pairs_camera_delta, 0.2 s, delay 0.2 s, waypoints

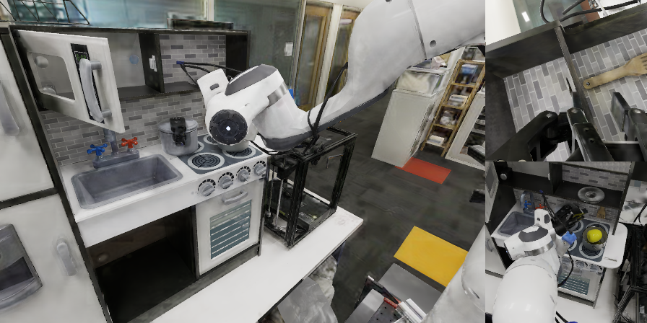R -58 -199 767, -9 -40 91, -38 86 34, 35. Camera 909, 4 -88 -48

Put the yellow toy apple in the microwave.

position x=+4 y=+12 z=+8 rotation rx=-7.4 ry=+3.4 rz=+15.0 grip=+6
